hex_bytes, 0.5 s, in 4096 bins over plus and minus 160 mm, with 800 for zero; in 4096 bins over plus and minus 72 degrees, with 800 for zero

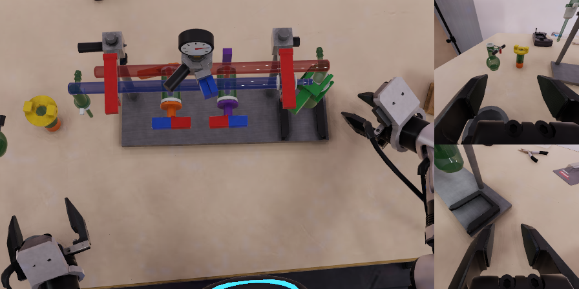R 222 884 323, -62 53 58, 68 0 73, 39. L -248 826 139, -35 19 92, 94 3 35, 73. Camera 927, 0 96 28, 100 0 0

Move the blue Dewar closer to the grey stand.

80080080080080080082D7257056BB98D7FD79F1B2
